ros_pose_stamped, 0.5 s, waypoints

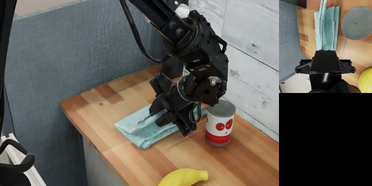R 283 71 51, -4 59 -80, 11 -80 -60, 9. Camera -28 -341 442, 45 69 -56, 84 -55 0
pose: {position: {x: 0.2831, y: 0.0707, z: 0.0507}, orientation: {x: -0.948, y: -0.057, z: 0.005, w: 0.314}}
gripper: {position: 0.0086}

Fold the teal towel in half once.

pose: {position: {x: 0.2823, y: 0.0614, z: 0.0422}, orientation: {x: -0.947, y: -0.054, z: 0.006, w: 0.316}}
gripper: {position: 0.0000}
